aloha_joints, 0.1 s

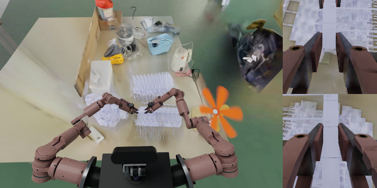R joints -41 89 98 -40 40 86 -88, 502 -76 80, -4 59 -81, 100 5 -1, 18. L joints -138 -96 129 -56 -57 60 44, 498 5 89, 3 -64 -77, -100 -5 0, 18. Camera -138 -23 1267, 57 -1 -82, -2 -100 0
[-2.405, -1.677, 2.258, -0.979, -0.996, 1.050, 0.762, 0.22, -0.721, 1.550, 1.712, -0.704, 0.697, 1.501, -1.530, 0.23]

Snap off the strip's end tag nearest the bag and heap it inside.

[-2.401, -1.647, 2.255, -1.034, -1.004, 1.081, 0.738, 0.07, -0.714, 1.550, 1.711, -0.732, 0.696, 1.528, -1.506, 0.12]
